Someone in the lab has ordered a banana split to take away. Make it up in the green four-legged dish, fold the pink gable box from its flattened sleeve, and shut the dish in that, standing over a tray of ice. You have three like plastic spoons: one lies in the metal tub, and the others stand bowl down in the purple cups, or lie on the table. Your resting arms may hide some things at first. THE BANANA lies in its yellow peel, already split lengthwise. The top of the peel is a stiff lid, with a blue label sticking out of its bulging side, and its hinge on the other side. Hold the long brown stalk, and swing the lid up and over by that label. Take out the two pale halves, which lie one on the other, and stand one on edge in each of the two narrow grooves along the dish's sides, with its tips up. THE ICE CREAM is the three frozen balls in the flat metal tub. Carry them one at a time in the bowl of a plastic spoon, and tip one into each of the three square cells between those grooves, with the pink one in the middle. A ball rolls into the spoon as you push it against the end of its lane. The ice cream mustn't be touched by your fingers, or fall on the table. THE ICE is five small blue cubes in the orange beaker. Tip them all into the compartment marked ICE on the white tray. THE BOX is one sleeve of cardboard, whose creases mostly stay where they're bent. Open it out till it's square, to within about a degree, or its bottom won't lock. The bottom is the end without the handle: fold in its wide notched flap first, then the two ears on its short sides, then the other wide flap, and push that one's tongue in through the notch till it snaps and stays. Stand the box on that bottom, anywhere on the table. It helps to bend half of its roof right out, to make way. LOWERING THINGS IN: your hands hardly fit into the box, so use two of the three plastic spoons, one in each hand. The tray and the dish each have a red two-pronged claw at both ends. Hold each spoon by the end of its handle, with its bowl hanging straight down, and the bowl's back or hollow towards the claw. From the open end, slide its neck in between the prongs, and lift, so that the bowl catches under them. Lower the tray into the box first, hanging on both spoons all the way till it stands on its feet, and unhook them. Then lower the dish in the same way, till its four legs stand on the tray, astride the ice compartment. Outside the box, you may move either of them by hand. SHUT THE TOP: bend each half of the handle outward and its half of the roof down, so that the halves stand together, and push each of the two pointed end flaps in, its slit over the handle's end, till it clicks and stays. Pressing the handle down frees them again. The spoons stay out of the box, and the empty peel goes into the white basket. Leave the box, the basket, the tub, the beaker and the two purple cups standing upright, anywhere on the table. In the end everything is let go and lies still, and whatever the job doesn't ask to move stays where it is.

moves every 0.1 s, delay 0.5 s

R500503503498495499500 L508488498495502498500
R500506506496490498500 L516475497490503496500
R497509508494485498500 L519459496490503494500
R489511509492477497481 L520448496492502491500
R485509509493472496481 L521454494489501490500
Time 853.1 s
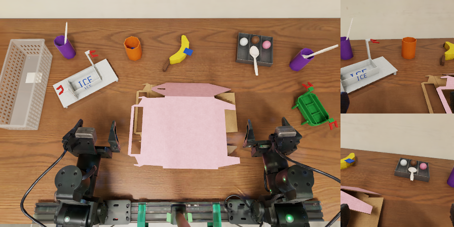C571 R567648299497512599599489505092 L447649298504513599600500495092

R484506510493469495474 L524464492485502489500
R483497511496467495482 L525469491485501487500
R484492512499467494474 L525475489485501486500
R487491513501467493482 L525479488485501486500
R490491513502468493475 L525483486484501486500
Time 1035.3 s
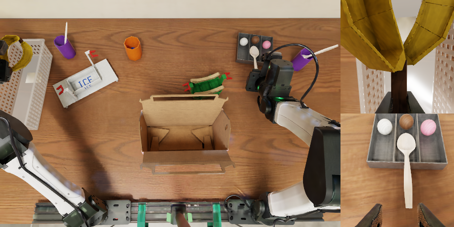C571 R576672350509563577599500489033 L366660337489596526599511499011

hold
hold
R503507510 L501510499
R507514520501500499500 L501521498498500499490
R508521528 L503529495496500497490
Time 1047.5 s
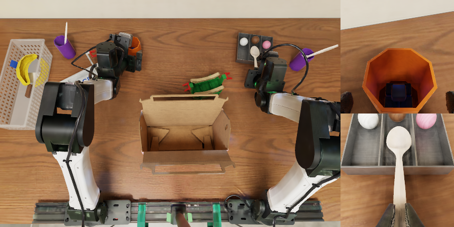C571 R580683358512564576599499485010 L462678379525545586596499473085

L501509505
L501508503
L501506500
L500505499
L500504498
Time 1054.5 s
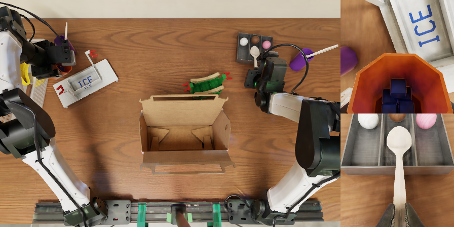C571 R580683358512564576599499485010 L404665349512597523519520404057

L499501497
hold
L502498501
L502496501
L501496501
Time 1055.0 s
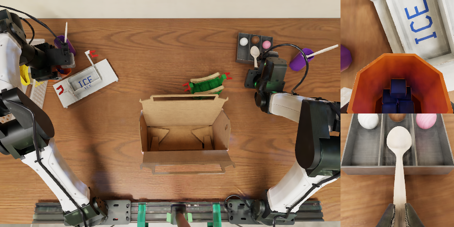C571 R580683358512564576599499485010 L403667348512597521519519404057

L501496501
L501497501
L500497501
L500497501
L500497500
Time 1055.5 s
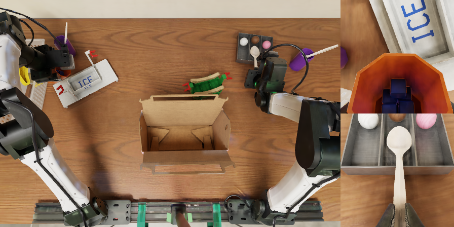C571 R580683358512564576599499485010 L403668347513597521519518404057

L500497500
L501498504500500505500
L503499508500500510500
L503501507499499516500
L507502502497499519500
L508499499497499522500
L504494498498498523500
L501492497499498524500
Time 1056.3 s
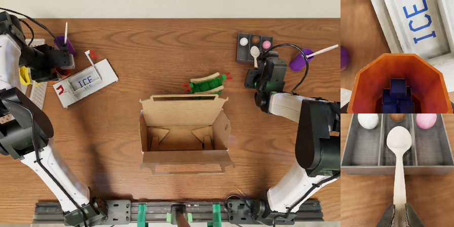C571 R580683358512564576599499485010 L402668348511597523519520404057

L500493497499497525500
L500495497498497525500
L501496497498497525500
L500492497499497523500
L499488496500497522500
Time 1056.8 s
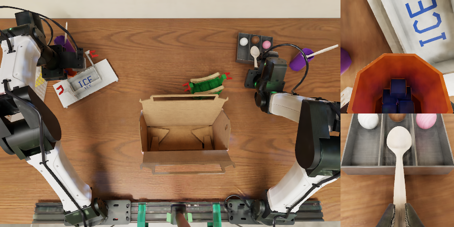C571 R580683358512564576599499485010 L406671350489597521512522403057

L497484498501497521500
L497483498501497520500
L498484499501497519500
L498485499501497519500
L499484499501497519500
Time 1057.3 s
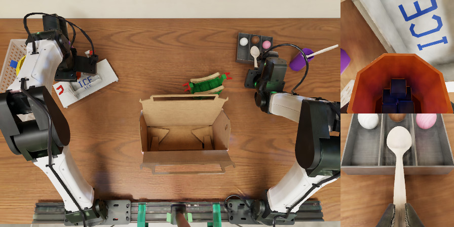C571 R580683358512564576599499485010 L408674349467592519505522403057

L499484498501497519500
L499485499502498520500
L499486499502498520500
L500485498501498520500
L500484498501497520500
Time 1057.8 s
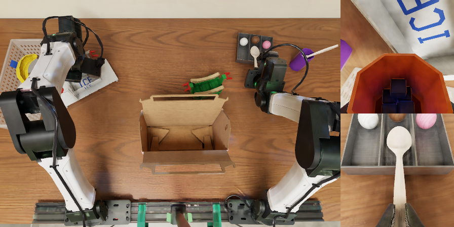C571 R580683358512564576599499485010 L409672350452586518501522402057

L500485498501497520500
L500487498501497520500
L500490498501498520500
L501492498500498520500
L501494496499498520500
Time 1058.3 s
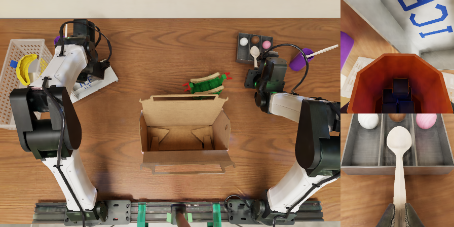C571 R580683358512564576599499485010 L410671350438576519497521402057

L502495497499498521500
L501499497498498517500
L500501497498498513500
L499504497498497509500
L499505497498498508500
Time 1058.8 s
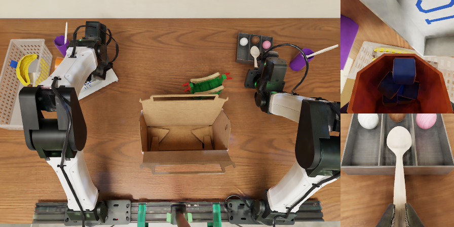C571 R580683358512564576599499485010 L411667350426564520493522403057

L500506497497498507500
L500506497497498507500
L501505498498499505500
L500501499499499504500
L500497499
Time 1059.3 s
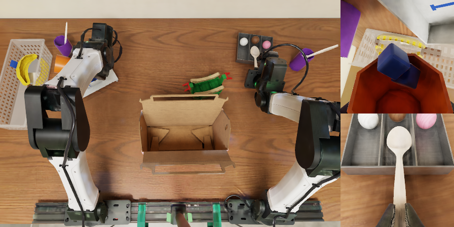C571 R580683358512564576599499485010 L411665350419555520491523403057

hold
hold
hold
hold
hold
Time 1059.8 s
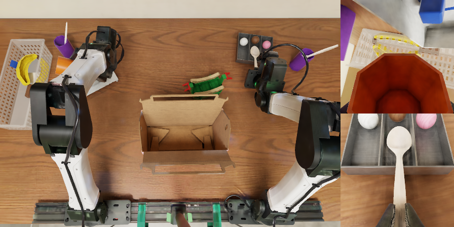C571 R580683358512564576599499485010 L412667350416551518491520402057

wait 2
L498501502501501492500
L495502502501501484500
L493502501502501477500
L490498502503500473500
L490492504505499472500
L493488507507500471500
L496486508509501471500
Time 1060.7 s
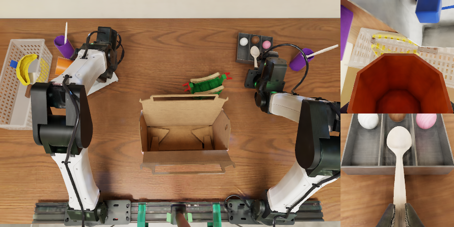C571 R580683358512564576599499485010 L412667349417553518491519402057

L497486507509501471500
L497484507509502471500
L497483508509502471500
L497481508509502470500
L497480508509502470500
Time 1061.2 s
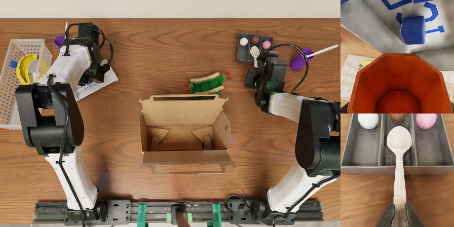C571 R580683358512564576599499485010 L408674348438578513501517401057

L498480509509502470500
L500484509508503470500
L501490509507503470500
L502495508506504470500
L520487506510499472500
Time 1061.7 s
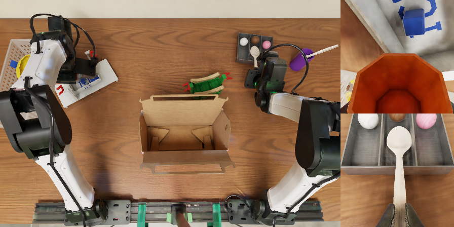C571 R580683358512564576599499485010 L405673347463592513510518402057

L537475506514494475500
L550465504515489477500
L557455502516486478500
L558450505518485478500
L556454504517485478500
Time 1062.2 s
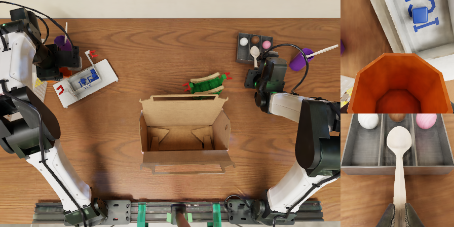C571 R580683358512564576599499485010 L402669347494599516518517403057

L541467501512488481500
L540473501510488481500
L542475504511487480500
L548475506512485479500
L550474508513485477500
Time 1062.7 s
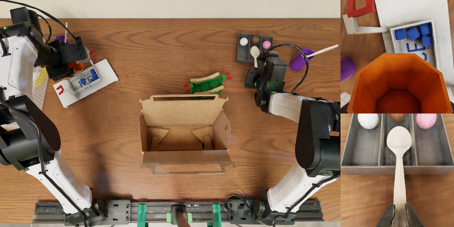C571 R580683358512564576599499485010 L419660349512594533539526412057

L547479510512484477500
L544486511511484476500
L541494513510484476500
L539498515509484476500
L536502517508485476500
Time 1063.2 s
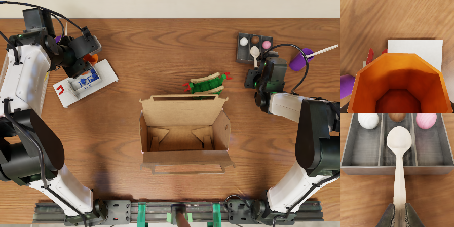C571 R580683358512564576599499485010 L433656353520585548558529424057

L532507519508485477500
L522510511503489482500
L518523511500489484500
L516528517502489484500
L515526516502490486500
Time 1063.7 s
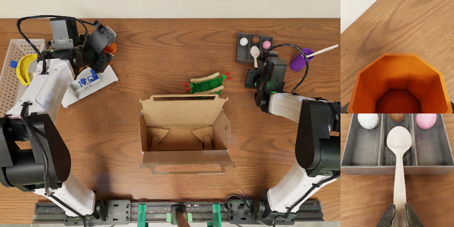C571 R580683358512564576599499485010 L448656363526569567578525443057

L516531515500490486500
L516529519502490486500
L514526519503490487500
L511527515502492489500
L508521512502493491500
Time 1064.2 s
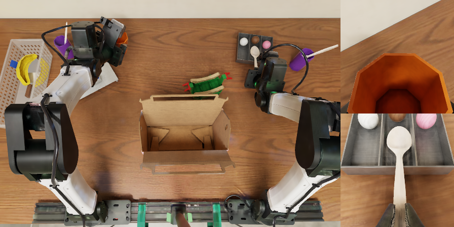C571 R580683358512564576599499485010 L457661373527556578590515458057

L506515511503495492500
L505508510503496494500
L504505507503498496500
L503501506503500497500
L502498505504501498500
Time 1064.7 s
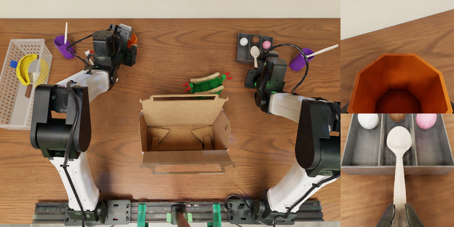C571 R580683358512564576599499485010 L462673380524550583595505469057

L502499504504501498500
L502497504504502499500
L502500502502502499500
L502501502502502499500
L502500502503502499500
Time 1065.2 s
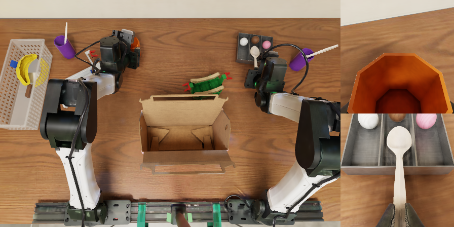C571 R580683358512564576599499485010 L463680382522549584597500474057

L502500502502502499500
L502500501
L502500501
L502500501
L502500501
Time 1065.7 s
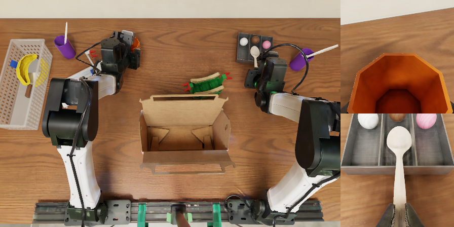C571 R580683358512564576599499485010 L463681383522547585597500475057

L501500501501501500531
L501500500501501500531
L501498500501501500516
L501495501
L501496500
L501496500
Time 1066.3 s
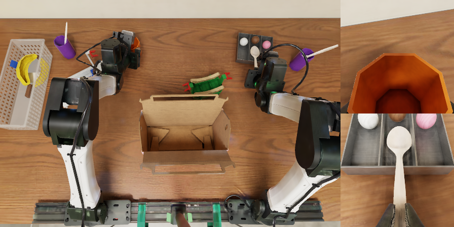C571 R580683358512564576599499485010 L463682383522547585597500475064

L501496500
L500496500
L500496500
L500497500
L500497500
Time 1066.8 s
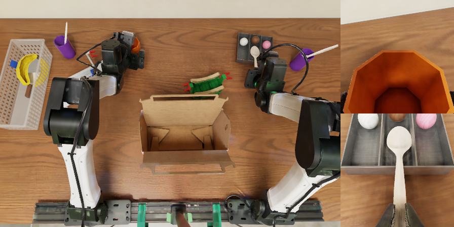C571 R580683358512564576599499485010 L463682383523547585597499474087

L500497500
L500497500
L500497500
L500497500
L500497500
L500497500
L500498500
L500498500
L495486483
L490474466
L491467458500499499500
L493466461501497499500
L493477464499496499500
L495490460496492499500
L496497457494488499500
L497498457493486499500
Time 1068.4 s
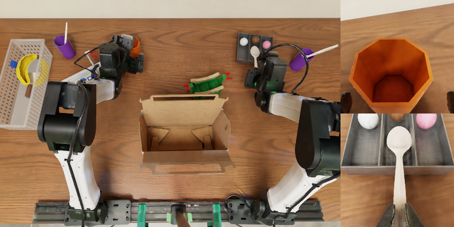C571 R580683358512564576599499485010 L463678376524547585596500474087

L492498458493483499500
L483499459493481499500
L479502463493480499500
L475504463493479499495
L472505462493478499495
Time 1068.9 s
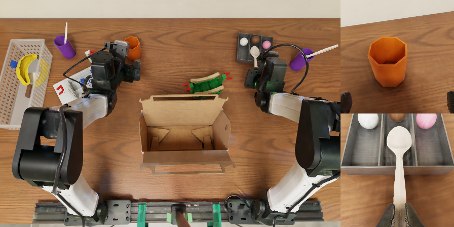C571 R580683358512564576599499485010 L462667360520547586598499478087

L473506465494480499500
L471506467494480499488
L468508465493479499488
L470509468494481499494
L466508470495480499487
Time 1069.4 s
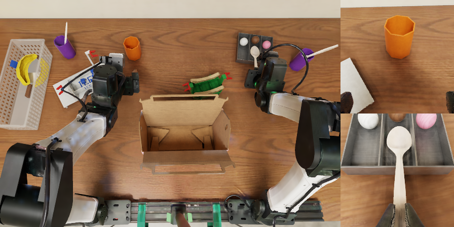C571 R580683358512564576599499485010 L457663343502554584600498499083

L462511469493479499488
L461512471493480500495
L456512474494479500488
L455514476494480500488
L455517476493481500494
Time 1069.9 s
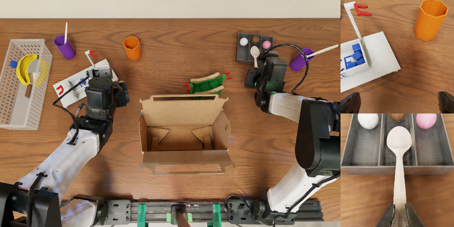C571 R580683358512564576599499485010 L450662333488558581599497516068

L467515482494486500500
L472514486495489500488
L473515489495490500488
L473516489495491500494
L478517491495492500500
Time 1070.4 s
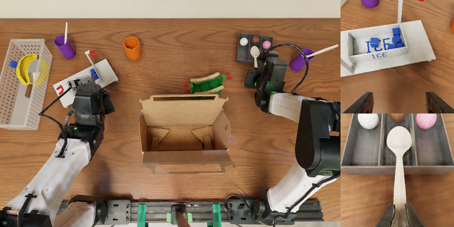C571 R580683358512564576599499485010 L436664324473563573593498537048

L483518492494494500500
L485519492494495500500
L486518493494495500500
L486517494495496500500
L487517494495496500500
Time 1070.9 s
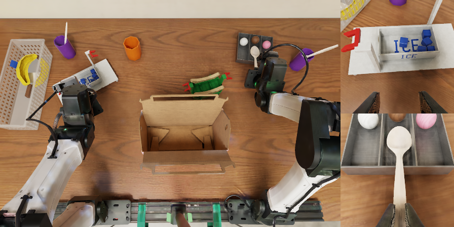C571 R580683358512564576599499485010 L426664322464564568588498548036

L487516494495496500500
L491516494495497500500
L493515495495498500500
L494514495495498500500
L494514494495498500500
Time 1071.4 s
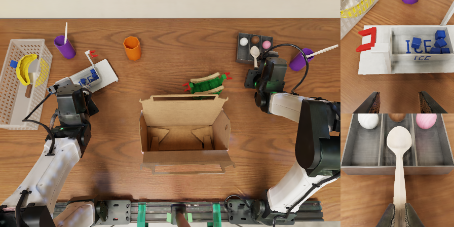C571 R580683358512564576599499485010 L422666321462565566586498552036

L495513495496498500500
L495512495496498500500
L496511495496499500500
L497507496
L498505497
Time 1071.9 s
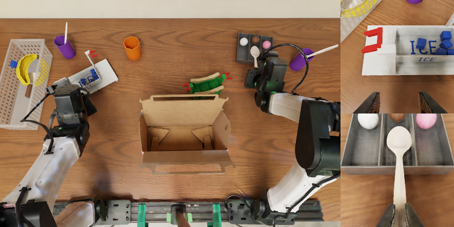C571 R580683358512564576599499485010 L421667321461566565585499552036

L500504497
L500503497
L500502498
hold
hold
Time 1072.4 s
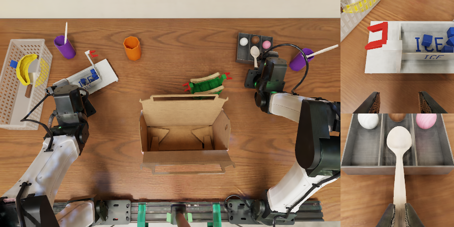C571 R580683358512564576599499485010 L419669320460567563585500553036

L495506508
L491512516500499500500
L493509515
L493504518
L492498523505500500500
L491499525504500500500
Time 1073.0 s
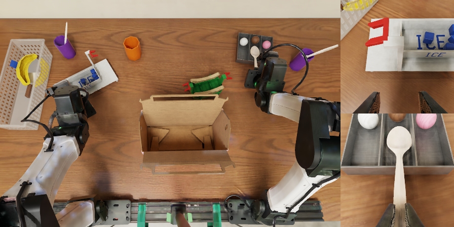C571 R580683358512564576599499485010 L419670320460568562585501553036

L494494522504501500500
L495490522505501500500
L495489522506501501500
L495491522506501501500
L495492521505501501500
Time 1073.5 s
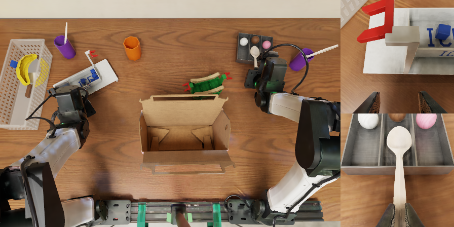C571 R580683358512564576599499485010 L416679322460571558584503555036

L495491521505501500500
L495490522506500500500
L495490521506500501500
L496489519505500501500
L497488516505500501500
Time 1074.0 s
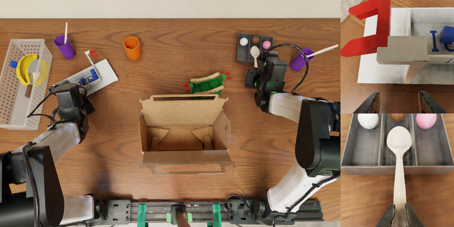C571 R580683358512564576599499485010 L414682325460571558584503555036

L497486516505500501500
L497486515505501501500
L497486515505500501500
L498486515505500501500
L499488512505500500500
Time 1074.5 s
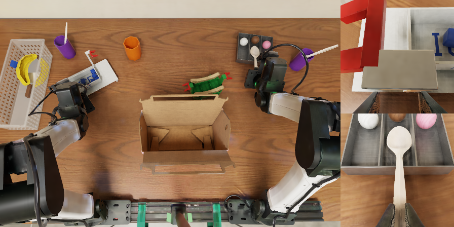C571 R580683358512564576599499485010 L413684327460571558584503555036

L500494507
L500498503
L500499502
hold
hold
hold
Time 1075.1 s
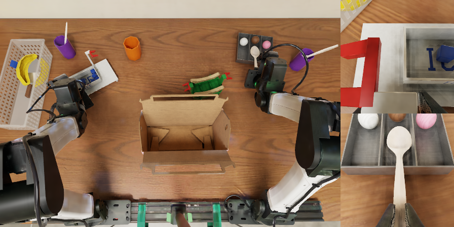C571 R580683358512564576599499485010 L412681330460569561584501555036

hold
L500500500500500500463
L500500500500500500463
L500500500500500500488
L500500500500500500495
L500500499500500500495
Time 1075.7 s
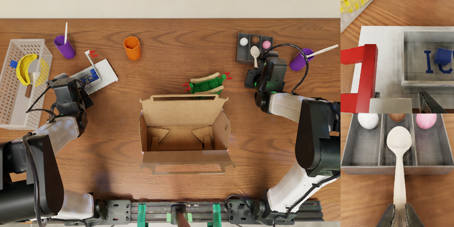C571 R580683358512564576599499485010 L413680331460568561584501554036

L500500500500500500495
L500499500
L500500500
L500500500
hold
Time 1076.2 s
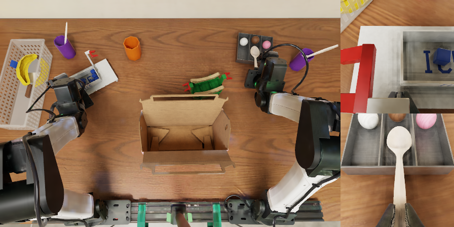C571 R580683358512564576599499485010 L413680331460568561584500554006

L507487500500503500495
L514475500500506500495
L529476501500512500495
L540480505503517501495
L540485507504516501495
L542491503502518501495
L545495499502518501495
L540496497502516501495
L542498496501518501495
L544498496501519501495
